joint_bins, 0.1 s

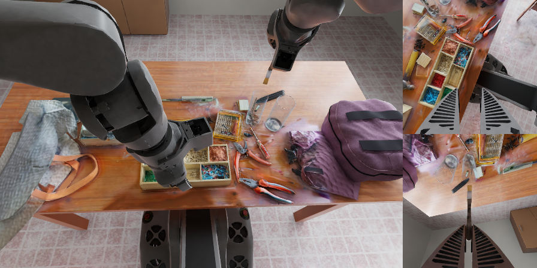R joints 54 -22 -152 -95 -4 3 44, 719 -237 351, 63 -23 -74, 34 94 0, 12. L joints -35 39 114 -122 -122 64 16, 380 44 218, 7 -17 -98, -93 -37 -1, 49. Camera 188 22 742, 52 -5 -85, -4 -100 3

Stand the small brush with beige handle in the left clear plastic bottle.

127 128 127 127 127 126 127 0 128 128 128 128 128 128 128 107
